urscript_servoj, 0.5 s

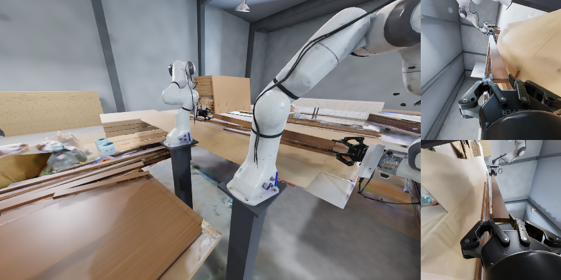R joints -59 36 3 -119 53 80 -62, 383 -501 470, 32 95 -7, 16 2 99, 49. L joints 59 37 -11 -117 -53 84 55, 427 463 474, 24 -97 -6, -16 2 -99, 49. Camera -492 -571 737, 61 71 -36, 76 -65 1
servoj([-1.0364, 0.6336, 0.0517, -2.0762, 0.9184, 1.3930, -1.0762]) # right
rq_move(114) # right
servoj([1.0332, 0.6486, -0.1911, -2.0445, -0.9222, 1.4591, 0.9669]) # left
rq_move(114) # left

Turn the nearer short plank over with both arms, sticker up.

servoj([-1.0465, 0.8005, 0.1398, -1.7996, 0.7189, 1.1945, -1.3538]) # right
rq_move(198) # right
servoj([1.0347, 0.7829, -0.2632, -1.8479, -0.7219, 1.2915, 1.2617]) # left
rq_move(196) # left
